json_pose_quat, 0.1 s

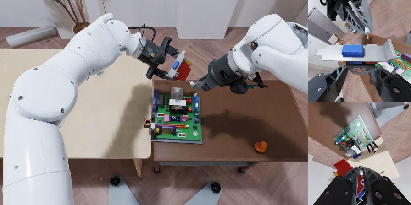R 473 -48 292, 18 46 -87, -80 58 15, 10. L 558 5 254, -4 -82 -57, -67 44 -59, 53. Camera 85 64 814, 51 3 -86, 5 -100 0
{"right": {"position": [0.473, -0.048, 0.292], "rotation": [0.185, -0.423, 0.870, 0.174], "gripper": 0.010}, "left": {"position": [0.558, 0.005, 0.254], "rotation": [0.183, 0.312, -0.829, 0.426], "gripper": 0.053}}

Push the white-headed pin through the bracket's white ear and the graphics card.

{"right": {"position": [0.476, -0.038, 0.293], "rotation": [0.190, -0.437, 0.860, 0.185], "gripper": 0.000}, "left": {"gripper": 0.012}}
